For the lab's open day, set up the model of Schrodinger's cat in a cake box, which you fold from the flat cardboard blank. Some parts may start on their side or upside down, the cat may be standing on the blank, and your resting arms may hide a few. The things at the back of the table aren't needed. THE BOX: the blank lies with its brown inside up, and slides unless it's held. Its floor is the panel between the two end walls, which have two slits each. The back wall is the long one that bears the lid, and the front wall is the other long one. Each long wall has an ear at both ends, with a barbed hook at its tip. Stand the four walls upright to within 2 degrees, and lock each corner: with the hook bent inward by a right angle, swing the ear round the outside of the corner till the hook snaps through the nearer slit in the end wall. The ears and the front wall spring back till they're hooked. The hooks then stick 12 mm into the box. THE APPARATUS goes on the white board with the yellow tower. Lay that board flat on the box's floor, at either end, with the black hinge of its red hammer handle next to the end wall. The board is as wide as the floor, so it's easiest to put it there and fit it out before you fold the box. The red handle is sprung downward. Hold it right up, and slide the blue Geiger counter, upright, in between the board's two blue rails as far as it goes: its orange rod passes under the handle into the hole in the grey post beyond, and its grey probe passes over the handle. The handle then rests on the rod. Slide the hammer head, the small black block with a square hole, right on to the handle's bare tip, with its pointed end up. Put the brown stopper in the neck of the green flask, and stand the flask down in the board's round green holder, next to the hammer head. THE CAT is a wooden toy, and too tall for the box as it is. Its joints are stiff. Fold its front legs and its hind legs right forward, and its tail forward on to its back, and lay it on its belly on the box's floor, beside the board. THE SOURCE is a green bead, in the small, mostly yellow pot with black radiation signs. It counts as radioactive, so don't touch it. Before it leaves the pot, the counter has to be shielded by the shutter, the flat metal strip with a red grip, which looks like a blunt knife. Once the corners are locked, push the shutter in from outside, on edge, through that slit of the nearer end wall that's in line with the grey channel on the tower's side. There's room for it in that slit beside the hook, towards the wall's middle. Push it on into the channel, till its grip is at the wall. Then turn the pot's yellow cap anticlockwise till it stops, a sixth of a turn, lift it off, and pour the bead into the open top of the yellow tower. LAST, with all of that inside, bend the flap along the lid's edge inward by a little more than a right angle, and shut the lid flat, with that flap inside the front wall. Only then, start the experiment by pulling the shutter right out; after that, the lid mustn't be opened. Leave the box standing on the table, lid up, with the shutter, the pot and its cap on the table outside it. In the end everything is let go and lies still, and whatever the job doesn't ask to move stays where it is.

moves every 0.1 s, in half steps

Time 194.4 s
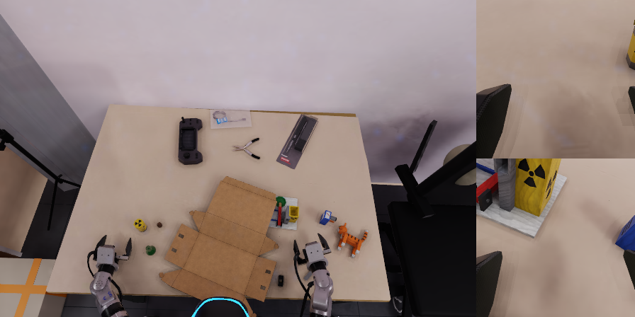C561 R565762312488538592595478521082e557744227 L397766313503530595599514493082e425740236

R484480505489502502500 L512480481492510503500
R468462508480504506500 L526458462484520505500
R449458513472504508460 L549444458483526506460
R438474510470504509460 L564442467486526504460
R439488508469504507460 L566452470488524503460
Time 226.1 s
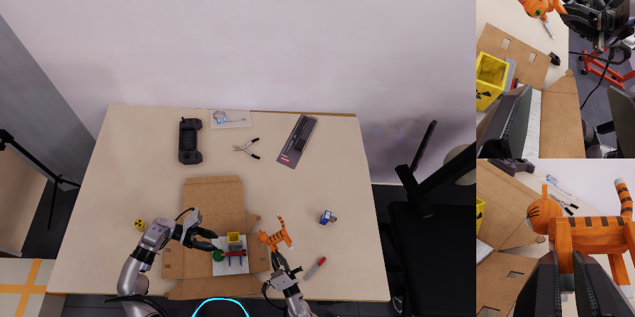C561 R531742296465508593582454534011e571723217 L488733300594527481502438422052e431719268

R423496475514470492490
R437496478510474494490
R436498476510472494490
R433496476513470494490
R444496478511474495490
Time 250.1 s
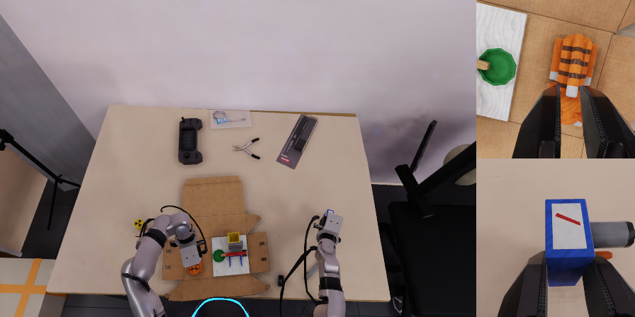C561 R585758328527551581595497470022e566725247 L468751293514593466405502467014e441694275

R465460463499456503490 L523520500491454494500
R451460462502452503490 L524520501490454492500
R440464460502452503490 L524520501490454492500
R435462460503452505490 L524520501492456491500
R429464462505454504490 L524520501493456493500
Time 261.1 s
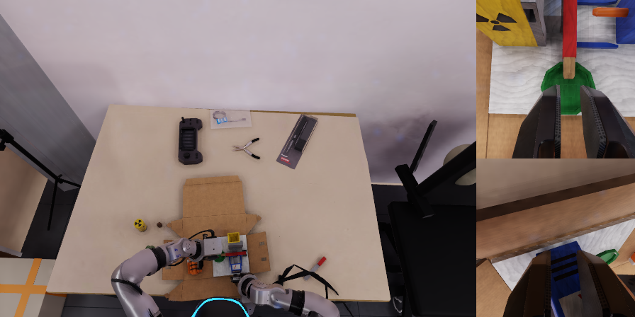C561 R502768281465585538407465491018e563728251 L487764298559580506509500400015e434698272

R499504498
hold
hold
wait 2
R498502501 L507510500
R498502504 L514520500
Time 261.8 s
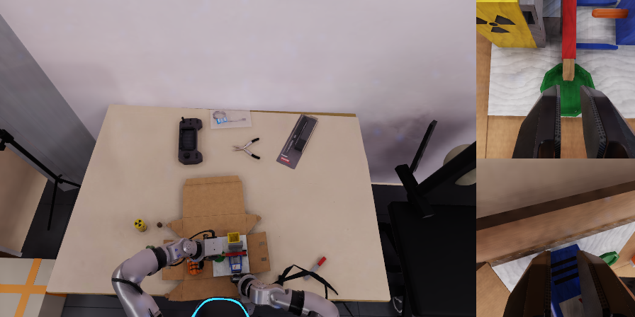C561 R502768280465586538407465491018e563729251 L488765297559580505509500400015e435698272

R499502503 L522528501
L519528504
L512518504
L504510502
L501502502499500498485
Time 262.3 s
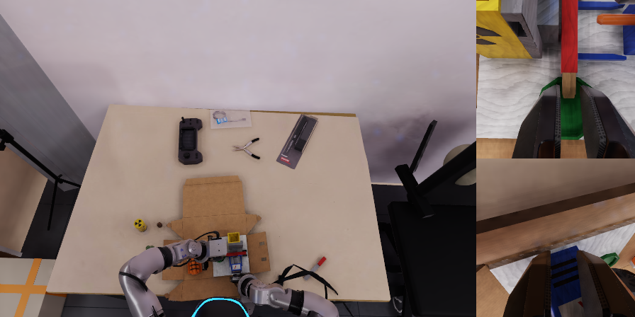C561 R502769281465586538407465491018e563729251 L491769298559580505509500400012e438701274

L502504499497500499485
L502504499497500499492
L500504500497500499492
L499504498498500501491
L499494498498500515491
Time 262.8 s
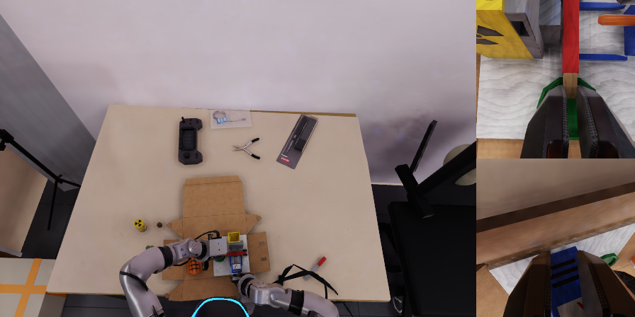C561 R502769281465586538407465491018e563729251 L491769298559581505509500400009e439700275

L501484497497500530491
L499476498495500541491
L499474498496498543492
L501472497496498543492
L502472499496498543491
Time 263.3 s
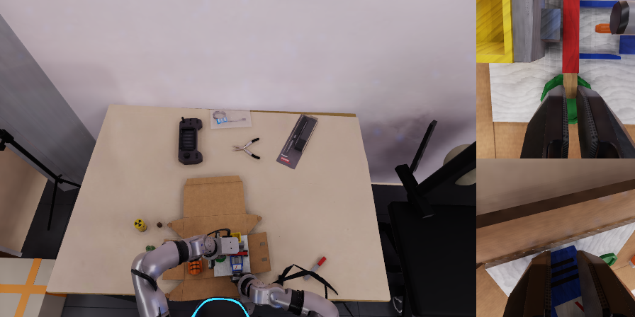C561 R502769281465586538407465491018e563729251 L492764298533594503507501400009e450692277

L503472501493498542491
L504472502495496541491
L505472504496496543491
L508472505496496543491
R498500508 L501480506498496527491e551500494
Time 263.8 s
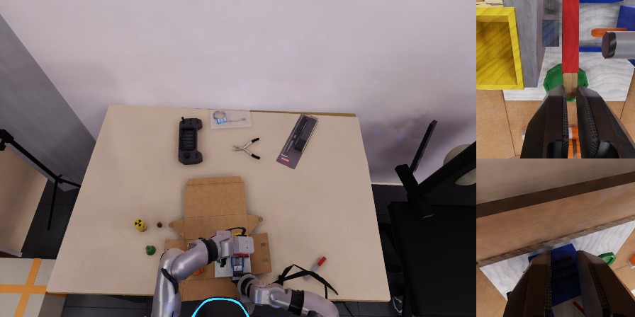C561 R502768281465586538407466491018e563729251 L495759297503600499506499400009e466687276

R497500518 L494488509500494512491e513504499
R498500523 L491492513
R497502521 L493492511
R496502519 L494494513
R495500522 L493494511
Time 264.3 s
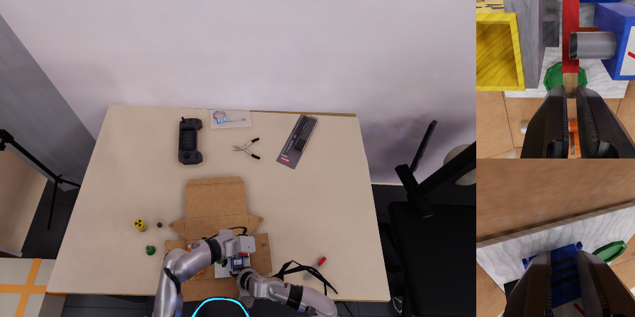C561 R502769286466585539406467490018e561728253 L495758297500600498508498400009e468688276

R497500521 L495494510
R497500518 L496496509
R497500514 L499498506
R495498515 L499498506
R495498515
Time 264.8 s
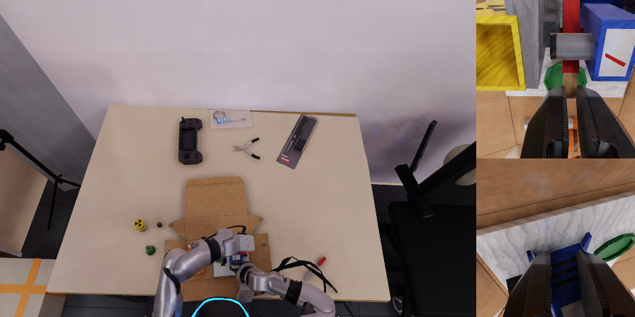C561 R502769290466585539406467490018e560727255 L494758298499600499509499400009e468688276

R495498515
R496498509
R496496505
R497496502
R497496502
R497496502
R497496502
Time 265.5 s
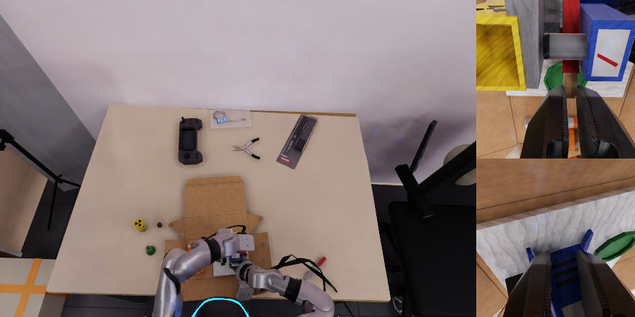C561 R502769291466586538406467490018e560727256 L494758298499600500509500400009e468688276

R498496504
R499498503
hold
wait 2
R500498496 L499502498500500496491
R500496488 L499504498499500491491
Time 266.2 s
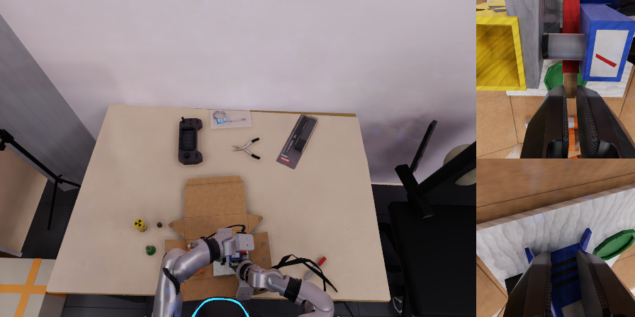C561 R501768291465585539407465491018e560727256 L494757299501600500509500400009e467687276

R501498483 L498506497500500488491
R505502478 L498508497500500488491
R505502478 L498508497500500488491
R504502483 L501508497500500493491
R503504489 L501506497
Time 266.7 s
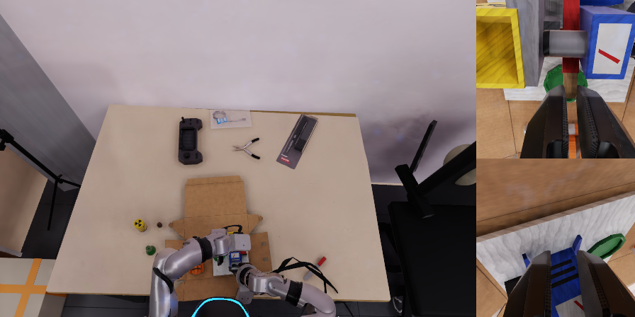C561 R501767288464585538407464491018e561727255 L493758299508600501509500400009e462687277

R505506492 L501504497
R505506492 L501504497497500499514
R505506492 L501504497497500499507
R504506495 L499504498500498500505
R502504496 L499504498
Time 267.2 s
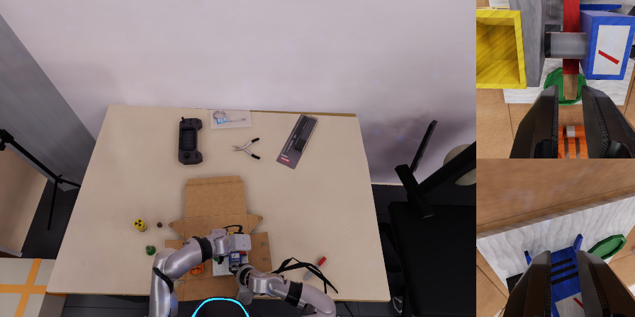C561 R501768288464585538407465492018e561727255 L494758299509600501509500400016e462688277

R502504496 L498504497
R502504496 L500502496
hold
hold
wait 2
R519470488497502495500 L497470502500502496500
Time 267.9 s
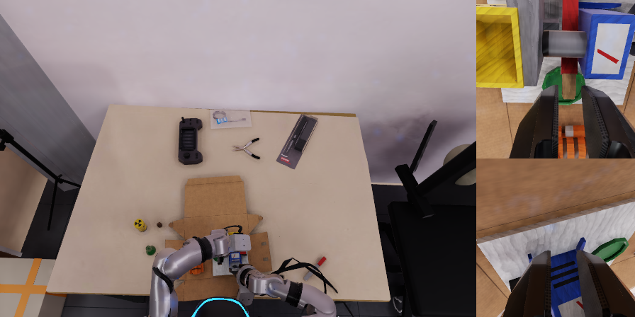C561 R502768287465586538407466491018e561727254 L493758298508600500509500400016e462688277

R538440478491502489500 L492438505498504489500
R559436473481504484524 L488438507501506478500
R564454470474506481524 L491458508503508470500
R551476475476506484514 L496480505500508474500
R552486477478506488500 L500484504501510476520
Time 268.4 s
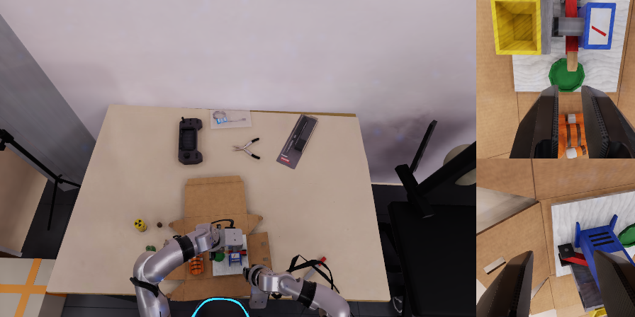C561 R515758283479593529402479498041e567715252 L491749300525597499507497400020e451683274

R563490477475508487500 L499484506501510476520
R578492477476510484500 L494482506502508473512
R575494472473510486500 L498480504503510470500
R575498472474512488500 L498480504502510468500
R566500473475512490500 L499480506501510471500
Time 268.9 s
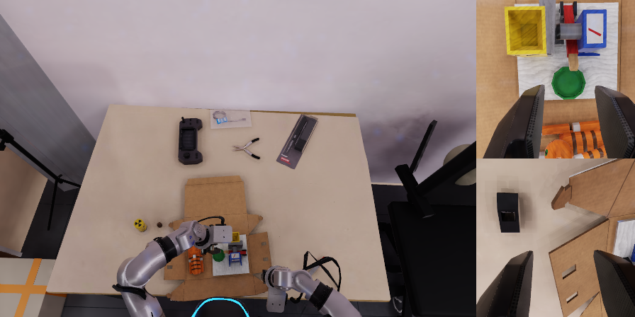C561 R532757278493599514401492507041e571707246 L489745301545589498503496400035e441685272

R556514477476514492500 L499478506503510470500
R544526480477514493500 L500476507503510470500
R539530483479514492500 L498478508504508472500
R524518490485510495500 L498476508503510467500e469528491
R511508495493506500500 L496470509503510460500
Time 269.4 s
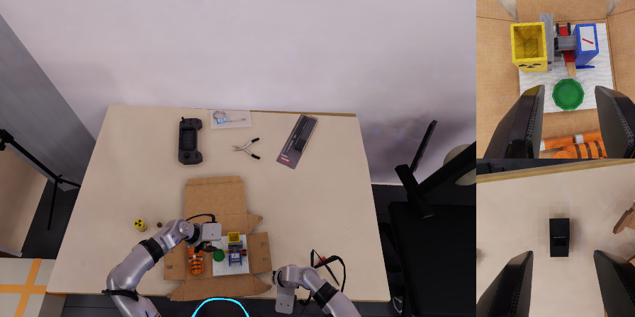C561 R540761275500600501401499515041e571707244 L487742301564577494497495400035e434690269

R502502496 L499474510505508471500
L504470510506508472500
L501474506503508475500
L497474507504506472500
Re499488503 L498472508504506472500
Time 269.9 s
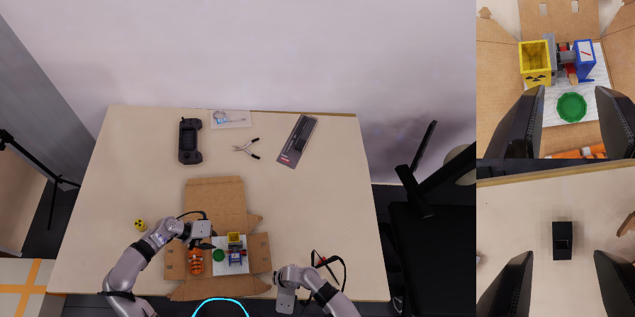C561 R540762274499600500401499516041e571706244 L486739303577564492492497400035e431694268

Re499488503 L498472508503506470500
L498472508503506470500
R498504497 L500472507503504475500
L503478505502502485500
R499498503 L504484502502502492500
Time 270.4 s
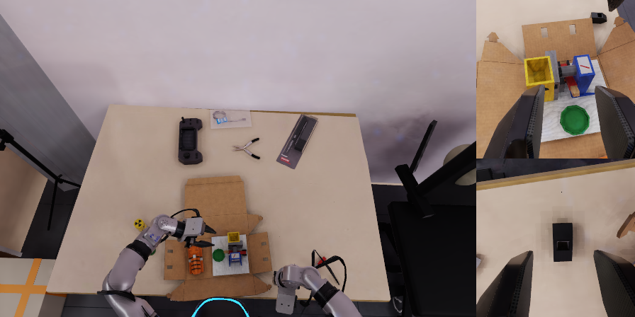C561 R540762274499600500401499516041e571705244 L485736304585552490489498401035e429698268

L503490501
L503492501
L504492502
L506492501
L504494500
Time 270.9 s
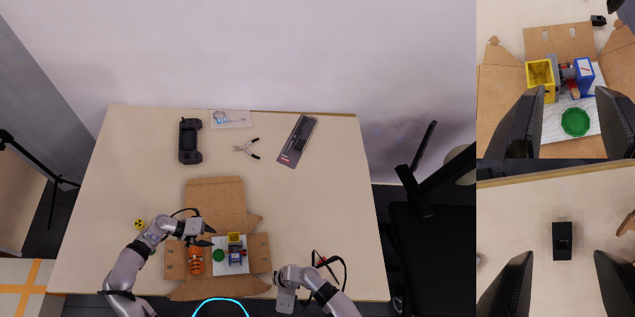C561 R540762274499600500401499516041e571705244 L486735304586551490489499401035e429698268

hold
hold
hold
hold
R498518501500498500500
R498532501499496498500
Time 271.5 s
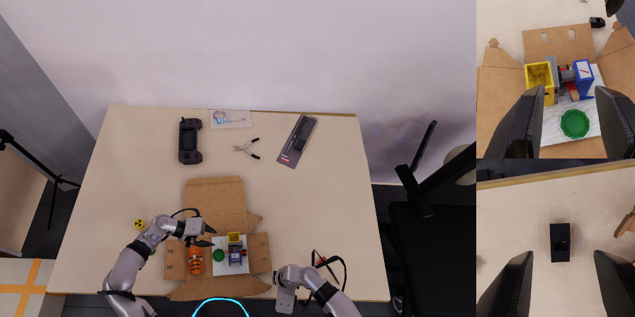C561 R540762274498600499401498516041e571705244 L486734304586550489488499401035e429698268

R499538503
R502532503
R504526502
R503524501
R503522501
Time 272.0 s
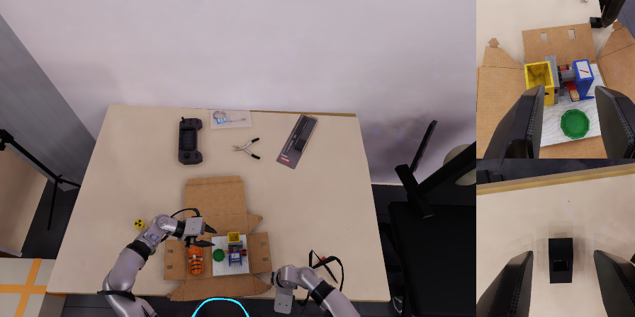C561 R539769274498600499401499515041e571709246 L486734304586550489488499401035e429698268

R501520502502498499500
R501520502
R500520500
R500514500
R502508499
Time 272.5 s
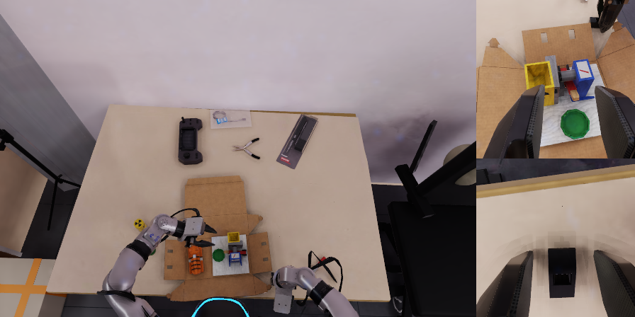C561 R540772274498600499401499515041e570711246 L486734304586550489488499401035e429698268

R502504499502498499467
R502502499500498500467
R500502500499498498479
R500502500499498498492
R500502500502498499492
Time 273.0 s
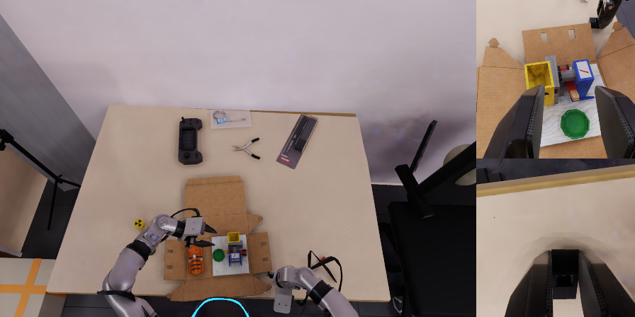C561 R540772275499600499401499514017e570711246 L486734304586550489488499401035e429698268

R500502500502500499492
hold
hold
hold
hold
R499480498498502504490
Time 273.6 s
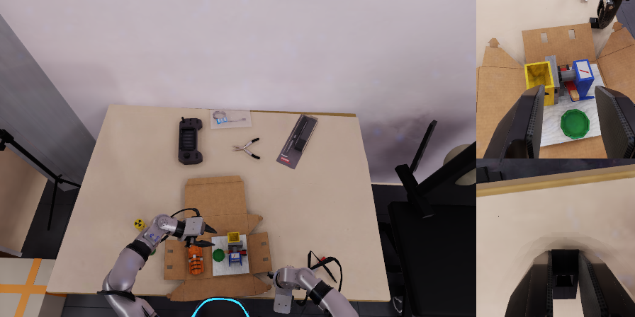C561 R540772275499600500401499514017e570711246 L486734304586550489488499401035e429698268

R499458498494504506490
R493446500487510517490
R485446502481516526490
R482450504476520534490
R478450507476522534490
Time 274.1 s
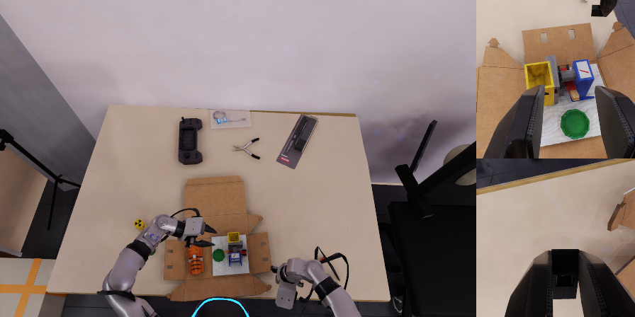C561 R539763275486598490404489524017e570707247 L486734304586550489488499401035e429698268

R473452510475522535490
R468452513476522536490
R463450516476522536490
R461450520476522536490
R455450523476522536490
